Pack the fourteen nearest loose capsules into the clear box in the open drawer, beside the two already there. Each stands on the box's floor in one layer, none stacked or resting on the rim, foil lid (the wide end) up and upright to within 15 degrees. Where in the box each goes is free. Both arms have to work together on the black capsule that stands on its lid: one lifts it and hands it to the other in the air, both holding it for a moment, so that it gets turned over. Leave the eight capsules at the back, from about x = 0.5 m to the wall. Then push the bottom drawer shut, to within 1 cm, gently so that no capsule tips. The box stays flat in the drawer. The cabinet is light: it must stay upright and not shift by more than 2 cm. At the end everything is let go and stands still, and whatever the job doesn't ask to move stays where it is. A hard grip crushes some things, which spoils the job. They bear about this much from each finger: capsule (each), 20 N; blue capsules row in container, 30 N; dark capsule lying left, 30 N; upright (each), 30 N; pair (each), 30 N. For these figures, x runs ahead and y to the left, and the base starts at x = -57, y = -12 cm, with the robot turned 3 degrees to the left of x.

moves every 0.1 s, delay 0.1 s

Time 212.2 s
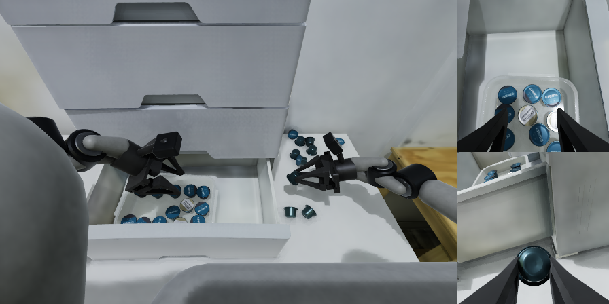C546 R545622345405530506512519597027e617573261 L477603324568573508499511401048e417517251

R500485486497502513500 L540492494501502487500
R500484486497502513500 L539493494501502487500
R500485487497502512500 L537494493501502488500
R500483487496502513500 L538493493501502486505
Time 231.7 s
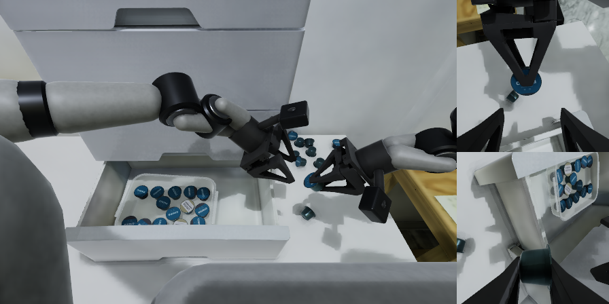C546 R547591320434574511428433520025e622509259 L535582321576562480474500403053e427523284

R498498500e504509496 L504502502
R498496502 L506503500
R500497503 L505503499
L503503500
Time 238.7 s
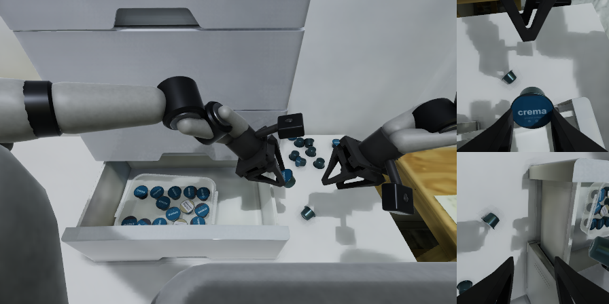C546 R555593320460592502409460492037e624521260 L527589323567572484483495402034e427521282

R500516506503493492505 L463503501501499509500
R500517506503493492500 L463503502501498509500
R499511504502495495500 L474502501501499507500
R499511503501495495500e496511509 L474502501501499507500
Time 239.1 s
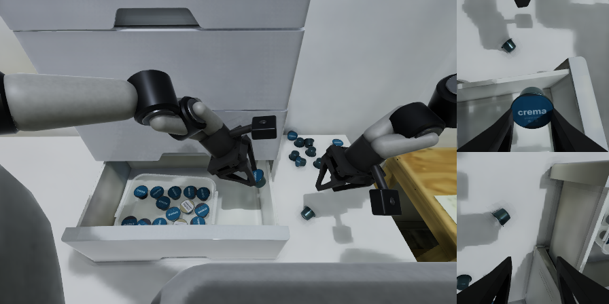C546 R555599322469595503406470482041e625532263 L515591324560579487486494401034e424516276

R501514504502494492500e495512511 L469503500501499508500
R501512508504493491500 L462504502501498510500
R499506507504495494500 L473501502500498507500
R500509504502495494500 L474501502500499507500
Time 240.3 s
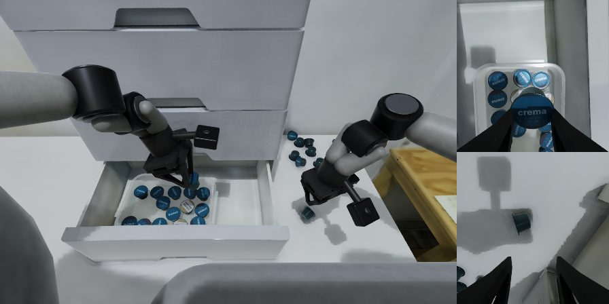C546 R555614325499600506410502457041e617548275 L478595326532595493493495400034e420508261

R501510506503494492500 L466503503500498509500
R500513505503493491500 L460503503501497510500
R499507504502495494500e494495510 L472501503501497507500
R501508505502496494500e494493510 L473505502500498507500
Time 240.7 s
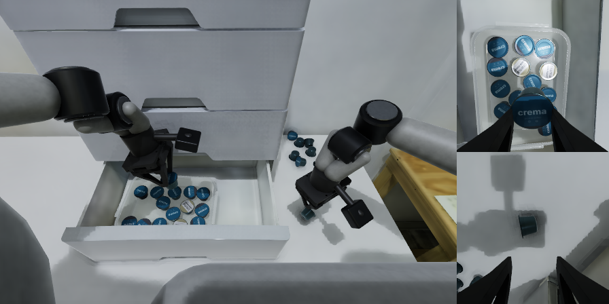C546 R556620325509599509415512449041e614551278 L466597327522597495497495400034e420506258

R502511509503495493500 L467509503501498509500
R500513506503495493500 L466509503501497509500
R501516504502495495500 L473514503500498507500
R503516504501496496500e494502505 L480518503500498505500
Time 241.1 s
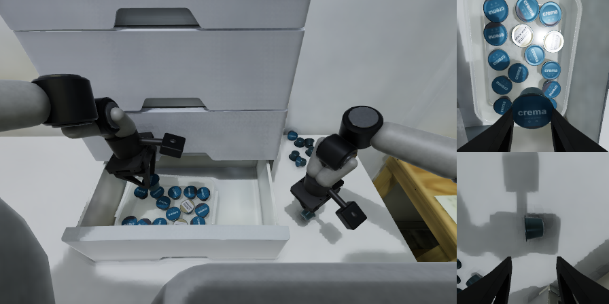C546 R556624328516598514420522443041e612552281 L455600329511599497499497400034e420507258

R503517501500498497500e495499505 L485520500499499504500
R500507502 L493512500
R500504504 L497510502
R501506503 L498511503
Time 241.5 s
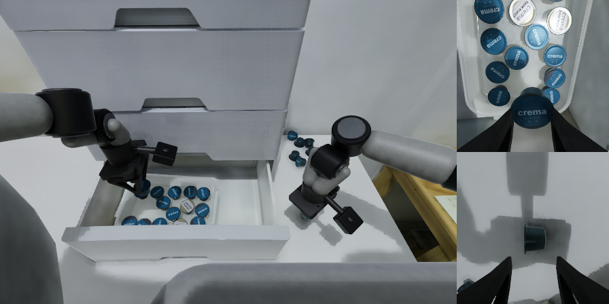C546 R557629328519597515423524441041e610553282 L451606328508600496501496400034e420508259

R501507502 L499513501
R501506501e498497502 L500510501
R501505501e498495503 L500509501
R501502502 L500507501
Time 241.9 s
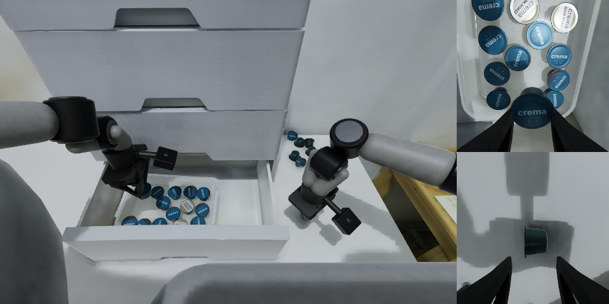C546 R558632329519597515422524442041e610554282 L450610329508600496501496400034e420510261

R501502502 L499507501
R501504501 L500507501
R500504501 L500507501
R500503499 L501504500
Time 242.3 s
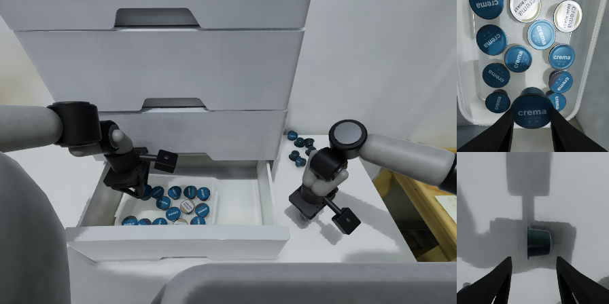C546 R558633330519597515422525442041e610554282 L450612329508600496501496400034e420511262

Re499495502 L500502500
Re499494502
hold
R501499502
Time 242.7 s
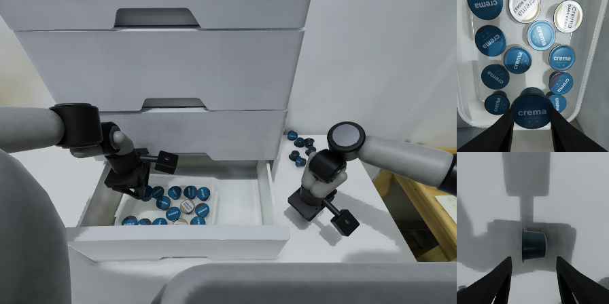C546 R557634329518597515422524441041e609554283 L450613329508600496501496400034e420512262

hold
hold
hold
hold
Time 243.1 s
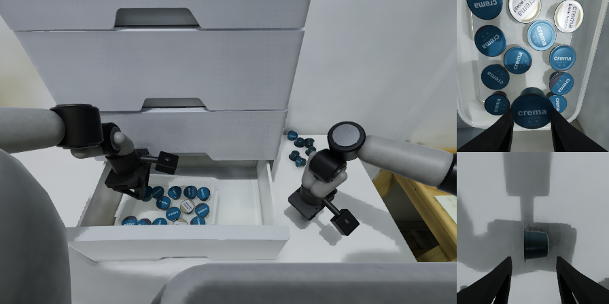C546 R558634330519597515422524442041e609554283 L450613329507600496501496400034e420512263

hold
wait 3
R500501500 L500502500
R501503501 L500506500
R502508501 L499514499
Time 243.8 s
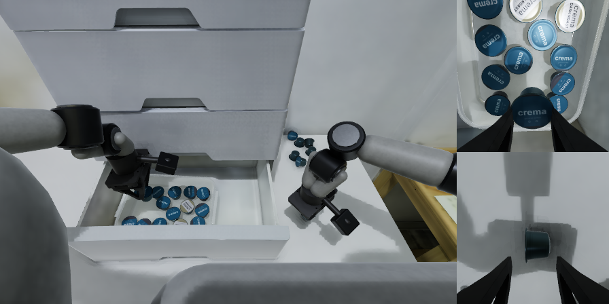C546 R558634330519597515422525442041e609554283 L450614329507600496501496400034e420513263

R501512500 L498519498
R500513500e496504502 L499522497
R500511501e496501503 L500520497
R499506501 L501514499
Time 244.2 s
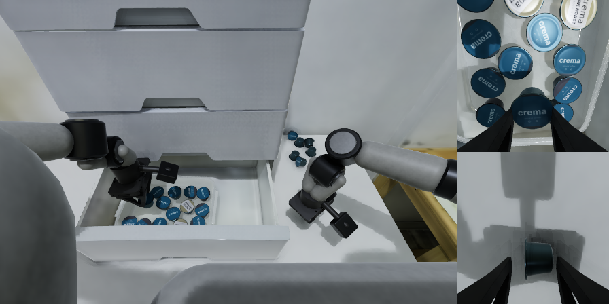C546 R560639330519597515422524442041e609556282 L449622329507600496501496400034e419516266

R498502502 L500511499
R498502500 L500509500
R499503500 L500508500
R498502499 L501504500
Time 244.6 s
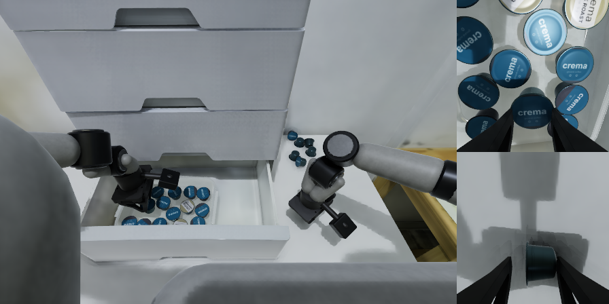C546 R560641331519597515422525442041e608556283 L449627328507600496501496400034e419519268

R498501499499500500495e498494503 L501503501
R498500499500500500495e499492504 L501504501
R499497502501500500495 L501506500
R499497502501500500495 L501504501
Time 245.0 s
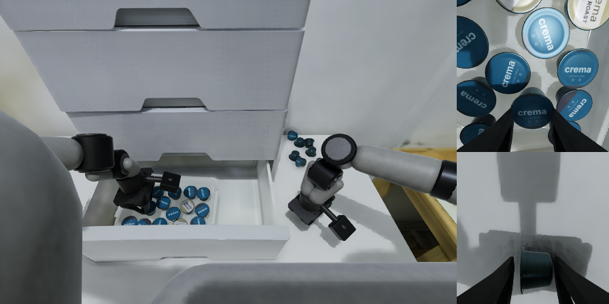C546 R560642331520597515422525443036e608555284 L449630328507600496501496400034e420520269

R498498500500500500495 L500503501
R500499500500500500495 L500500501501500500514
R499499500500500500495
R499499500500500500495 L501498501
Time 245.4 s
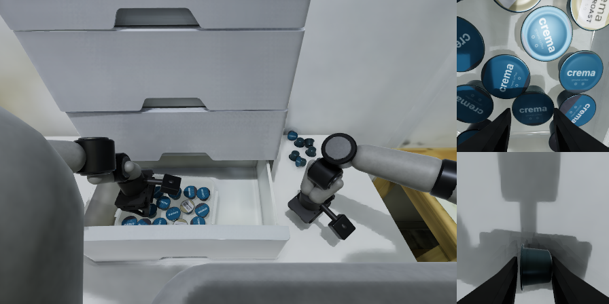C546 R560642331519597515422524443029e608555284 L449631328507600496501496400043e420521269

R499499501500500500495 L501498501500500500495
R500499500500500500495 L501498501
R501499500500500500495e500493503 L501498500
R501499500500500500495e500492503
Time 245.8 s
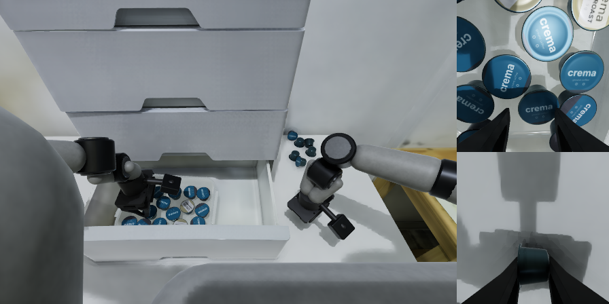C546 R559642331519597515422524442025e608555284 L449631328507600496501496400042e420521269

R501499501500500500495 L500498500
R501499500500500500508
hold
hold
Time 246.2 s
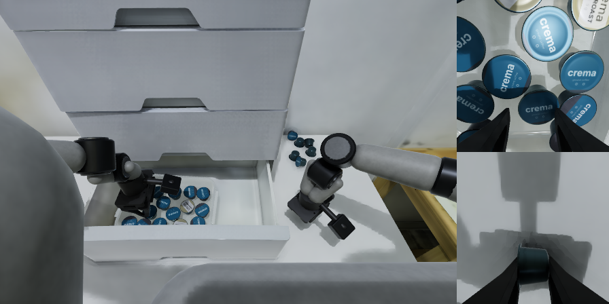C546 R559642331519597515422524442024e608554284 L449631328507600496501496400042e420521269

hold
hold
hold
hold
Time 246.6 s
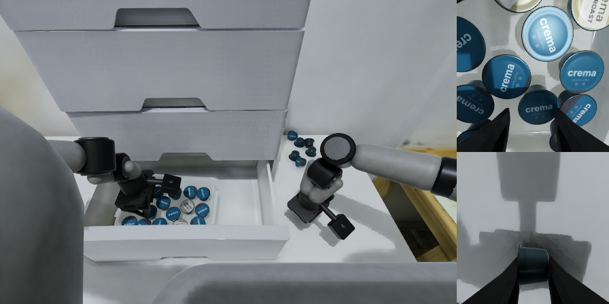C546 R559642331519597515422524442025e608553284 L449631328507600496501496400042e420521269

R500495500500501500500 L500497500
R499491499500503500500 L500495500500499499500
R499481499499506501500 L500490500500499498500
R500473499499508502500 L500486499501499497500
R500466500500511503500 L502479500501499495500
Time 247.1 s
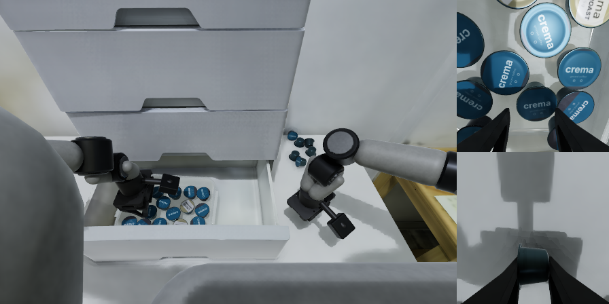C546 R558638330518598512418521447025e608550285 L448630328508600496501496400042e419520268

R499463499499514503500 L502476499501498494500
R500468498498516503500 L500474500501498494500
R500474499499516504500 L500474499501498494500
R500483497498517504500 L500474499501498494500
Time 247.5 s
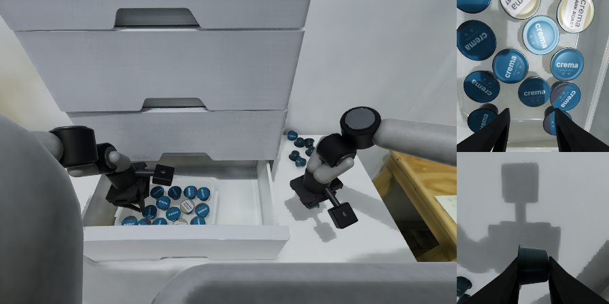C546 R557624330512599506406514468025e612539283 L449621327517599498503498400042e418515262

R501490496497518504500 L501474499501498494500
R501492497497518504500 L501474499501498494500
R501493496497518504500 L501474499501498493500
R501493497498517504500 L501474499501498493500
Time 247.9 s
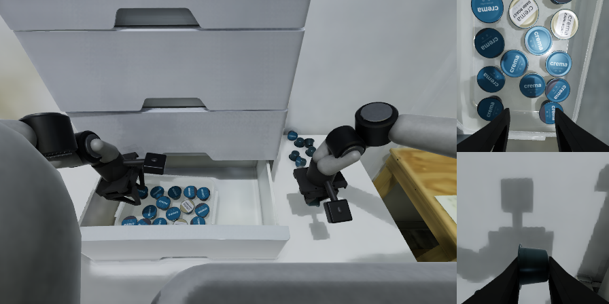C546 R556621329506600499400506494025e614535280 L449612327525597500505498400042e418510256

R501493496497517505500 L500474499501498494500
R499493495497518506500 L504476499501499494500
R498493496497518506500 L507477499502499494500
R497493495497518506500 L513480498501498495500
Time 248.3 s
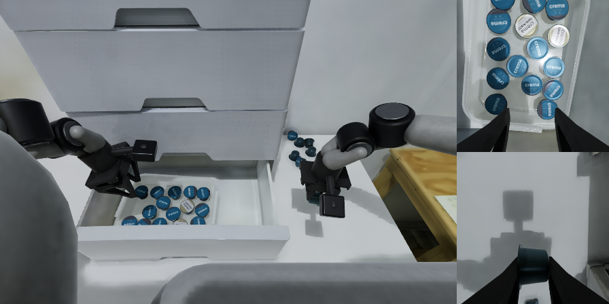C546 R556619329499600497401500517025e616533277 L449604327532595502507499400042e418507252

R497494495497518506500 L517483497501498495500
R498494494496518506500 L522487497501499495505
R498495493496518506500 L524490497501499496505
R498495494496518506500 L526491496501499496500
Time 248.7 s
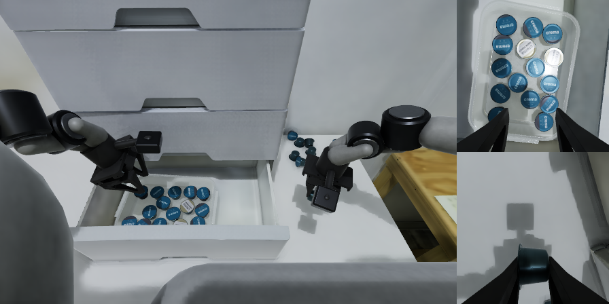C546 R555616328489599495411492546025e618529272 L458598326538592504509501400046e418505249

R497495494496518506500 L528492496500499496500
R497495494497518506500 L528492497500499496500
R497495493497518506500 L529492497501499496500
R498495494496518506500 L530492495501499496500
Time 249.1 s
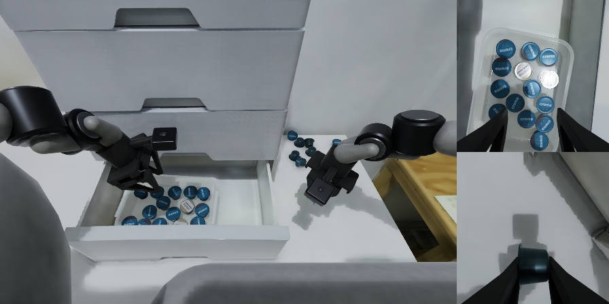C546 R554614327479598496427487568025e620526269 L468596324543590506511501401046e419505250

R498494495496518506500 L529492496500499496500
R497494495496518507500 L529492496500500496506
R496494494497518507500 L529492496501500496506
R497494495497518506500 L529491496501499495500
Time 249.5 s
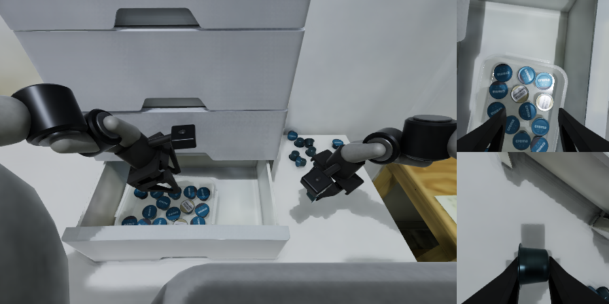C546 R554612327471596499446485583025e620524265 L477594323546588507512501401050e419505251

R497494494496517506500 L529492496500499495500
R497494495496518506500 L529493496500499495500
R497494495497518506500 L530492496501499495500
R497494495497518506500 L529491495501499493500
